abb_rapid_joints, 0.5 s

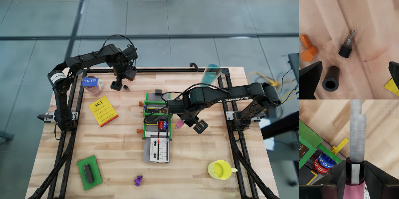R joints 3 97 84 -77 -1 141, -15 -152 158, -2 2 -100, -76 -65 0, 20. L joints 38 115 93 -68 2 59, 236 164 96, -2 -4 -100, -94 34 1, 80. Camera -262 10 937, 42 0 -91, 0 -100 -1
T_ROB_R: MoveAbsJ [3.4,97.4,84.5,-77.3,-0.8,141.3], vmax, fine, tool0;
T_ROB_R: g_MoveTo 19.9;
T_ROB_L: MoveAbsJ [38.5,115.3,93.1,-67.8,1.9,59.0], vmax, fine, tool0;
T_ROB_L: g_MoveTo 79.9;

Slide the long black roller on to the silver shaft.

T_ROB_R: g_MoveTo 0.0;
T_ROB_L: MoveAbsJ [47.5,119.5,95.5,-67.4,-1.3,55.7], vmax, fine, tool0;
T_ROB_L: g_MoveTo 81.0;
